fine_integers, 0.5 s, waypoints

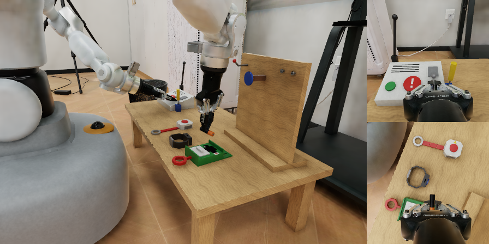R 486 -164 283, -3 11 -99, 93 36 1, 13. L 542 227 263, 91 3 -42, 4 -100 0, 4. Camera 162 -740 559, 37 85 -36, 92 -40 0
48566,-16351,28342,-17311,-25118,-1139,1314,54183,22729,26265,-26264,-452,-16815,425

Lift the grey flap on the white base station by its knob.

47431,-23099,27619,-20039,-21753,-2386,0,56106,22783,30151,-28803,-457,-12039,364
